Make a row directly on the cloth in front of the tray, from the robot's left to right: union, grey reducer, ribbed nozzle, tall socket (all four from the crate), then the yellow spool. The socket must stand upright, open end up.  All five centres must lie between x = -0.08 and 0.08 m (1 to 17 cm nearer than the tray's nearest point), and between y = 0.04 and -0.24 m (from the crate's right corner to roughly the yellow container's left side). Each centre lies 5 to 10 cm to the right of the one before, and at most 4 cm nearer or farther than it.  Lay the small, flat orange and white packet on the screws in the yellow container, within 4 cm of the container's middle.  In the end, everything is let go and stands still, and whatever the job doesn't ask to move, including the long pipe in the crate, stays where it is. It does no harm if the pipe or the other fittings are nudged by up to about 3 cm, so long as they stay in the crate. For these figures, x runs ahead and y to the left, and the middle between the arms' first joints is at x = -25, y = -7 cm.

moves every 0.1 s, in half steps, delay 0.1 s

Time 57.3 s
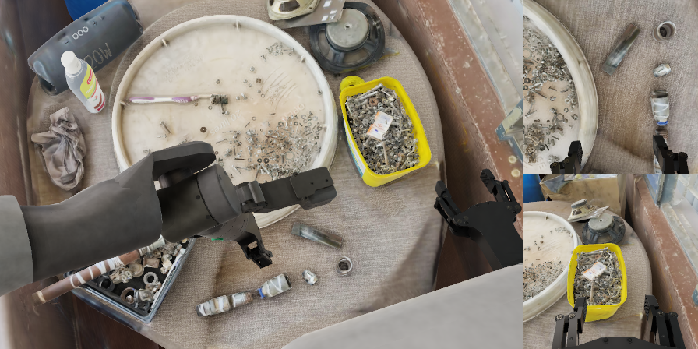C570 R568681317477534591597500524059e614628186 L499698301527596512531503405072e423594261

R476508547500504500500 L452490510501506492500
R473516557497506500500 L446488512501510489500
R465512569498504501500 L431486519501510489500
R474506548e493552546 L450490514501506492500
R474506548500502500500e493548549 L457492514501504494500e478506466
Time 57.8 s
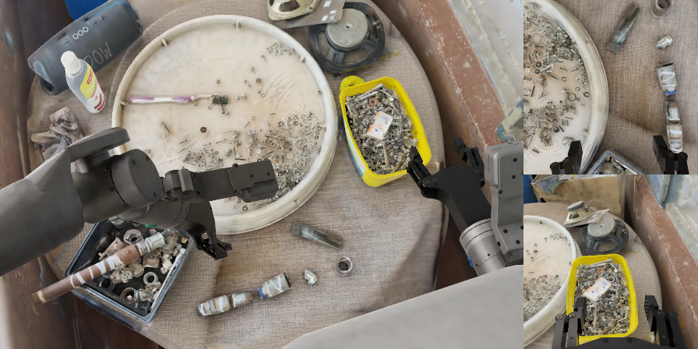C570 R563684328480535591598500521059e609643196 L488696303536593510523501403072e415589252

R471516556497504500500 L457490511501506492500e477510465
R464514567498504501500 L453490514501506489500
R473506547 L465494510501504494500
R476508547497504500500 L469494509500502497500
R473518557494504499500e482540568 L472492507501504494500e488510479
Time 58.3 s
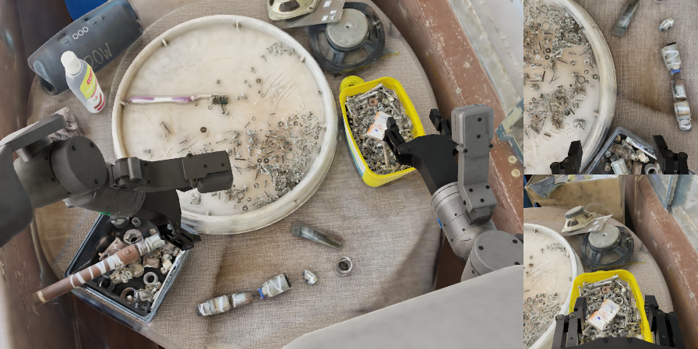C570 R557688341484539591598499518059e603656209 L478693305542590507517500402072e411590245

R464514567496504501500e479542580 L466494509502504493500e486514476
R474508548 L479496506501502494500
R472508548496502501500 L485498504
R471518556492504499500 L488498504500502497500
R465516566493504501500e469526580 L487496506
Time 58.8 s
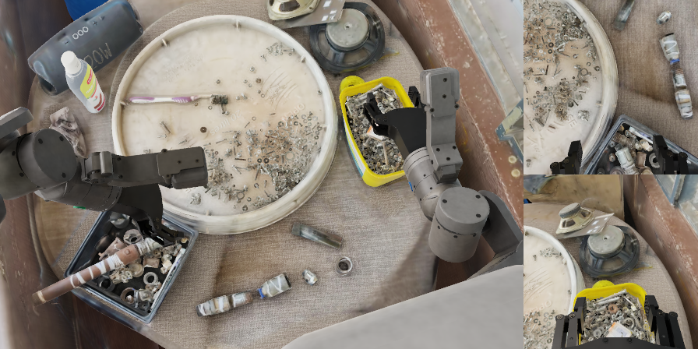C570 R550692355487544589599500515059e597663224 L473692306546589507515500401072e410591242

R473510547e488514563 L488498504500502497500
R476512547493502498500 L496500501
R473520557485504497500 L497502500
R467516564486504498500 L498502497
R471518566479504499500e462502597
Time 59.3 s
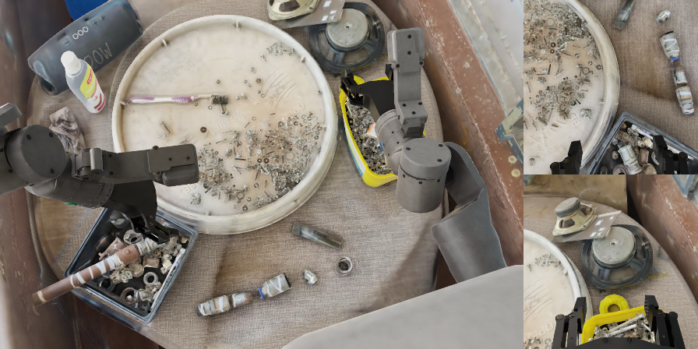C570 R543698368490552585599500512059e589667241 L472692307547588506514500401072e409591242

R474526564468502498500e460492611
R483504546482500496500
R492502532480500498500
R495524522466500496500 Le496510495
R497514525465500497500e475476584 Le496510495
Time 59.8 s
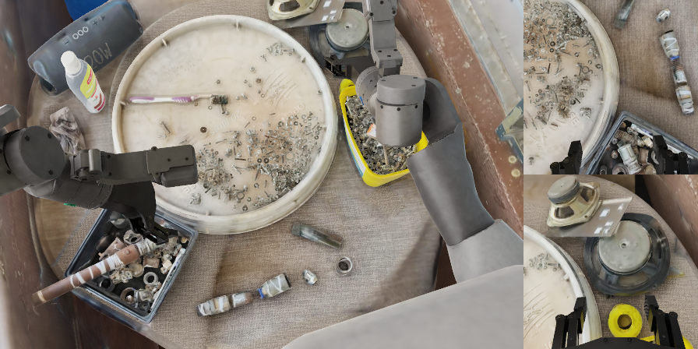C570 R540705377493573568599499511059e581665261 L471692307547588506513500401072e409591241

R498512517463498499500e483470582
R512514508464494493500
R511512504465492495500
R513514500465490495500
R527518499464488487500e577422610
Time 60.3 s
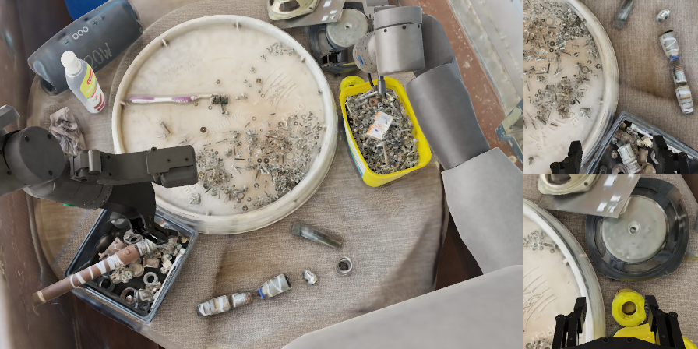C570 R539709377490591539599504517059e581656280 L472692307547588506514500401072e409592241

R525510503477492487500e554438577
R529506508483494488500e529448559
R517510499481492492500
R516508498482492494500
R513506500488494494500
